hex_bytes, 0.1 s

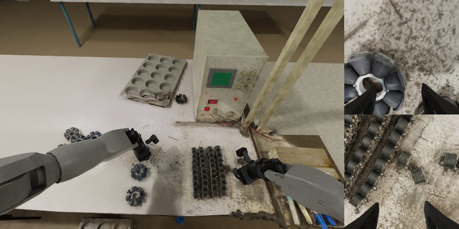R 323 772 303, -19 93 32, 89 2 46, 55. L -146 851 432, 18 98 10, 52 0 -85, 54. Base. Camera 861, 0 76 65, 100 0 0

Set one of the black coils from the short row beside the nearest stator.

82182C7FB8498037906C07FD7B776C81581D7E8627800800800
